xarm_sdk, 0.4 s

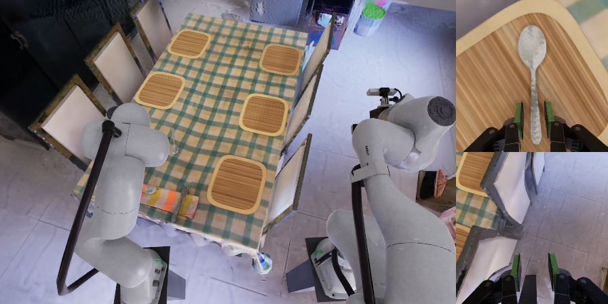R 347 -440 389, 48 0 -88, -1 -100 0, 39. L 596 526 26, 25 22 -94, 62 -78 -2, 30. Camera -157 43 1134, 51 -2 -86, -5 -100 -1
right.set_servo_cartesian([347.0, -440.4, 388.7, 179.9, -28.8, -0.2])
right.set_gripper_position(378)
left.set_servo_cartesian([596.2, 525.7, 26.1, -178.7, -19.1, 37.9])
left.set_gripper_position(292)

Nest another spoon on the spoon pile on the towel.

right.set_servo_cartesian([346.9, -440.5, 388.6, 179.8, -28.9, -0.2])
right.set_gripper_position(384)
left.set_servo_cartesian([599.3, 527.3, 17.8, -179.5, -19.9, 38.1])
left.set_gripper_position(289)
